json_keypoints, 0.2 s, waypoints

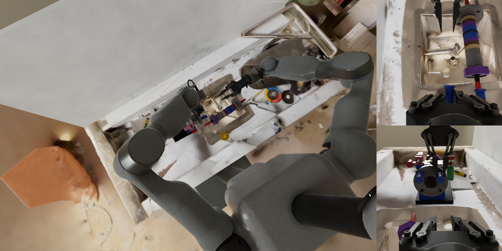R 459 -168 127, 4 90 -42, 100 -4 0, 27. L 461 -25 145, -1 -34 -94, -100 4 0, 16. Camera 264 182 1069, 16 -9 -98, -52 -85 0
{"right": {"points": [454.9, -276.5, 177.9, 435.9, -167.0, 126.9, 483.1, -168.9, 127.0]}, "left": {"points": [462.5, 15.6, 258.3, 443.2, -24.4, 145.4, 479.1, -25.9, 145.5]}}

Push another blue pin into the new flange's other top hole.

{"right": {"points": [455.2, -276.3, 178.0, 436.0, -166.8, 126.9, 483.4, -168.8, 127.0]}, "left": {"points": [462.6, 19.7, 258.1, 444.4, -20.2, 145.1, 477.7, -21.7, 145.2]}}
